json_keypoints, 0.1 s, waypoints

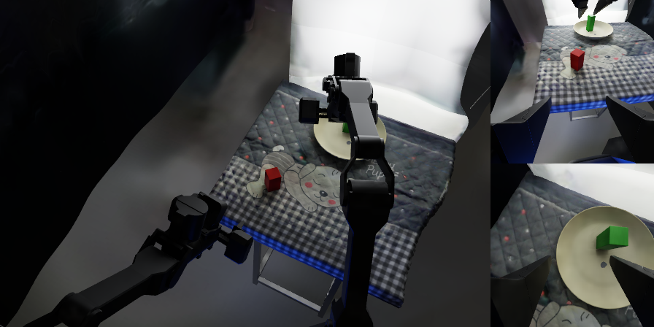R 521 -439 101, 46 -17 -87, -34 -94 0, 72. L 313 -99 118, 54 -64 -55, -76 -65 1, 71. Camera -123 -13 959, 55 -16 -82, -28 -96 0
{"right": {"points": [465.9, -418.3, 205.6, 536.9, -395.8, 100.8, 505.1, -482.5, 101.3]}, "left": {"points": [248.9, -21.8, 184.2, 278.8, -128.1, 118.8, 348.0, -69.4, 118.1]}}

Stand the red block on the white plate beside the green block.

{"right": {"points": [388.6, -256.3, 200.5, 432.6, -211.1, 88.4, 431.5, -303.4, 88.8]}, "left": {"points": [249.1, -22.0, 184.1, 278.7, -128.8, 119.1, 348.7, -69.1, 118.0]}}
